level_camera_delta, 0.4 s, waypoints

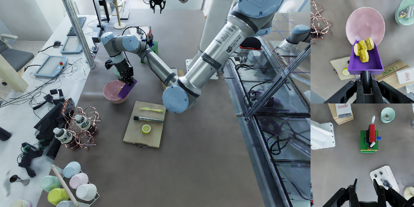R 25 661 1472, 0 100 0, -99 0 16, 54. L -153 760 716, 29 94 -14, 42 1 91, 23. Camera 1000, 1 81 59, 100 -1 0

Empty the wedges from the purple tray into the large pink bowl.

R500500500500500500501 L444459530482499457477
